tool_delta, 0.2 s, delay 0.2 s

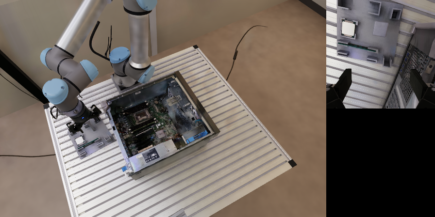R -347 813 336, 0 100 1, 72 0 69, 87. Camera 997, 0 89 46, 100 0 0

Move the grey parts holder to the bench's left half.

R562497526500499524500
